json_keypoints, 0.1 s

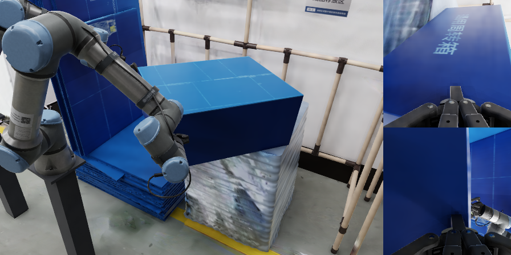R 253 -687 809, 72 64 -26, -68 73 -9, 0. L 571 -275 809, 47 -82 -32, 15 -28 95, 0. Camera -507 -1305 1463, 70 48 -54, 57 -82 1
{"right": {"points": [166.0, -764.5, 839.8, 259.4, -694.6, 810.0, 245.8, -680.1, 808.1]}, "left": {"points": [515.2, -176.1, 847.9, 572.6, -277.9, 818.7, 569.6, -272.2, 799.8]}}

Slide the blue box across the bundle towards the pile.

{"right": {"points": [162.0, -753.5, 837.4, 254.9, -682.9, 807.7, 241.2, -668.2, 806.4]}, "left": {"points": [518.3, -174.6, 848.1, 572.6, -277.8, 818.0, 569.6, -271.9, 799.1]}}
